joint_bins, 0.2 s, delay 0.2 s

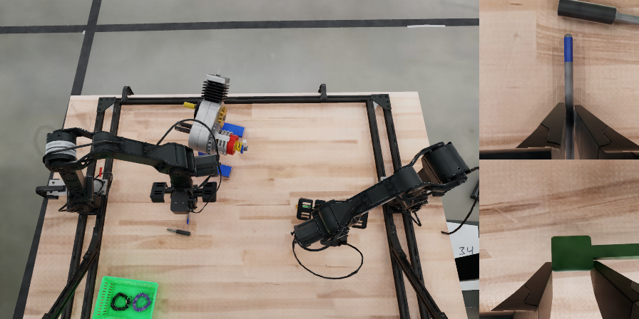R joints 22 100 51 -58 19 -57, -19 -254 42, 40 -13 -91, 17 98 -6, 25. L joints 11 107 59 -45 20 101, -7 167 30, -34 -1 -94, 1 100 -1, 5. Camera -276 -16 1053, 38 2 -92, 0 -100 -3

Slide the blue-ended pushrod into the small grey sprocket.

88 112 110 146 78 106 42 133 58 81 153 96 108 0
